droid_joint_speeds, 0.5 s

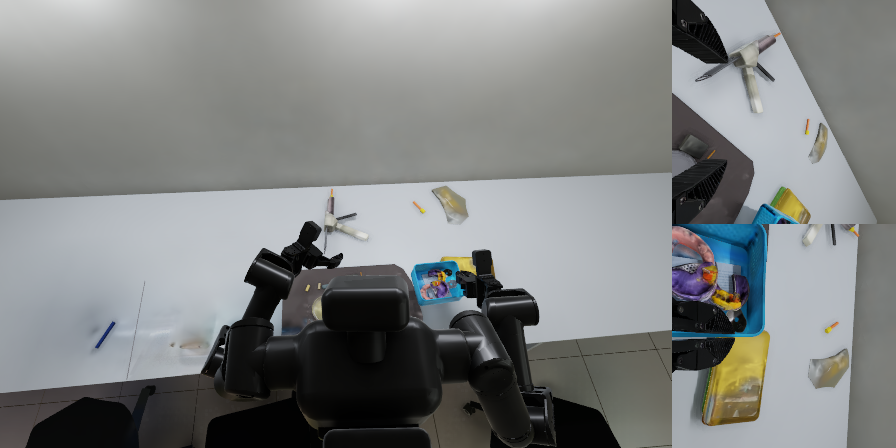R joints 27 -23 -25 -136 -26 69 9, 353 -378 152, 63 5 -78, 8 -100 1, 4. L joints -6 24 -18 -132 7 69 -27, 452 69 224, 55 -55 -63, -71 -71 0, 105. Camera -150 45 1363, 52 0 -86, -4 -100 -2

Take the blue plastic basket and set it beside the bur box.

[0.27, 0.07, -0.31, 0.07, -0.07, -0.21, 0.08, 1.00, 0.00, 0.00, 0.00, 0.00, 0.00, 0.00, 0.00, 0.00]
